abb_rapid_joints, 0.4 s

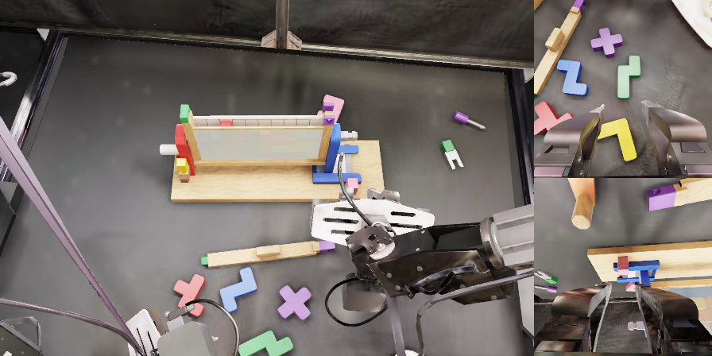R joints 8 10 36 -51 59 -51, 111 -140 77, 66 5 -75, -5 100 3, 26. L joints -32 19 24 55 40 -107, -128 31 60, 32 -55 -77, -85 -52 1, 39. Camera -168 -42 699, 42 5 -90, 11 -99 -1
T_ROB_R: MoveAbsJ [7.6,10.3,35.7,-51.2,59.4,-51.2], vmax, fine, tool0;
T_ROB_R: g_MoveTo 25.5;
T_ROB_L: MoveAbsJ [-32.2,19.4,24.1,54.8,40.2,-106.6], vmax, fine, tool0;
T_ROB_L: g_MoveTo 39.0;

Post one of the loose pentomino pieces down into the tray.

T_ROB_R: g_MoveTo 25.4;
T_ROB_L: MoveAbsJ [-31.5,22.7,23.4,57.6,39.0,-108.6], vmax, fine, tool0;
T_ROB_L: g_MoveTo 39.7;
